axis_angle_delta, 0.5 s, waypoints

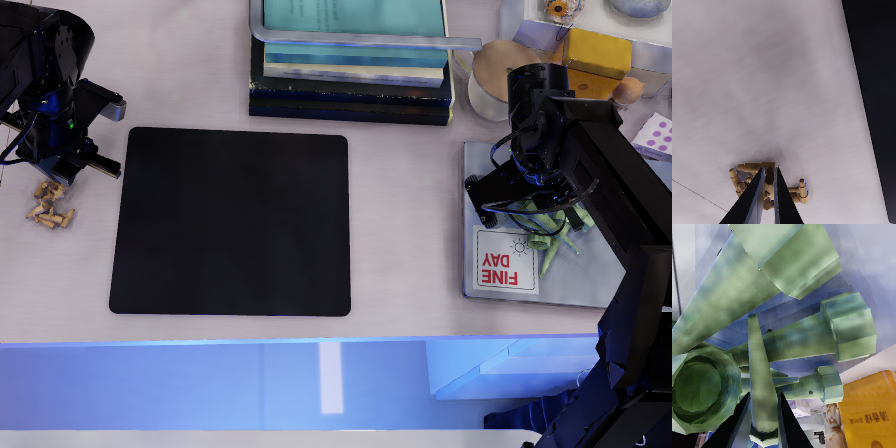R 393 -377 62, 17 -46 -87, 93 36 -1, 17. L 392 258 21, -16 8 -98, -43 -90 0, 7. Camera 1 4 849, 38 -11 -92, -1 -99 11

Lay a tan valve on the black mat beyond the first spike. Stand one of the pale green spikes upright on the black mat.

right position: 0.0 0.0 1.1; rotation: 0.75 0.66 0.04 0.6; gripper: 0.6
left position: -0.2 0.2 0.8; rotation: 0.87 -0.31 0.39 0.2; gripper: 0.0
